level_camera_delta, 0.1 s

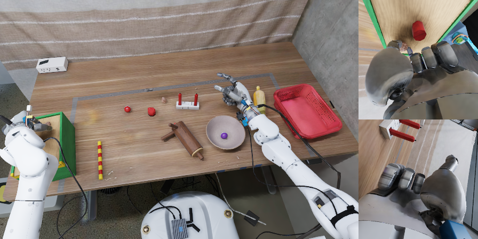R 155 686 620, -97 -6 25, -22 -35 -91, 95, tips -63 -111 233, -62 -224 231, -20 -142 134, 1 -143 131, 21 -149 124. L -508 711 423, 5 98 17, -94 -1 35, 18, tips -62 152 217, -63 180 218, -32 149 122, -11 150 120, 9 157 113. Camera 850, 0 84 54, 100 0 0

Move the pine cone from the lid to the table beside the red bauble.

L501498500499500500482
